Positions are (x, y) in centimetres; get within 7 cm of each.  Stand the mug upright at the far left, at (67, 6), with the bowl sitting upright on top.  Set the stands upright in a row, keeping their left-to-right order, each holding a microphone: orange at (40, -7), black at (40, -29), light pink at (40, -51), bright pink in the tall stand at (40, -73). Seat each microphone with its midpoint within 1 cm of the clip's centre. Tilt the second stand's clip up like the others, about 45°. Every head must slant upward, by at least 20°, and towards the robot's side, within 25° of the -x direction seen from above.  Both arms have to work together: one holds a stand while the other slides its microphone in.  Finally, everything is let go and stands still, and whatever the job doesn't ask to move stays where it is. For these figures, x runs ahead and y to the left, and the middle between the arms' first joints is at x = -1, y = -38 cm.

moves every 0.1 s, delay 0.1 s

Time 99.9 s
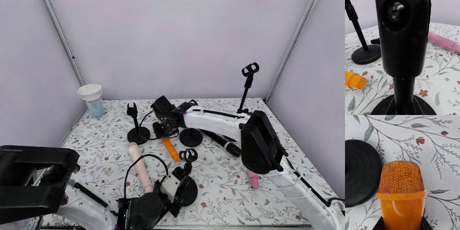C540 R484635380466582547589511545036 L509626318568523570570508429016

R486429499516494513490 L511457491502518485490
R489432494515492512490 L512455489502519485490
R492433488515491511490 L512454489502521485490
R490425486515488513490 L511453490502522485490
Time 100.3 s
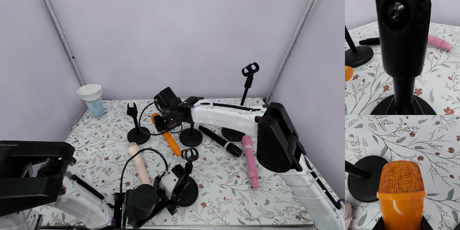C540 R484623380460575552586512550036 L510626317576525560561505421016

R488420483515486515490 L511452489503524485490
R488423482513485515490 L510451489503523485490
R486425483512484516490 L511450487504523484490
R485427485511483516490 L511450486504524484490
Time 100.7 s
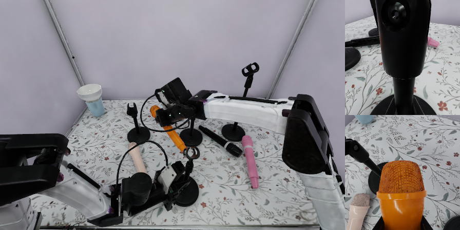C540 R485608375449567553580514559036 L511626317585527545547502412016

R486431486510483515490 L510449485504524484490
R486430484511482516490 L509448486505524484490
R488428484511482517490 L509448485505525483490
R489433486511484516490 L510447485506524483490
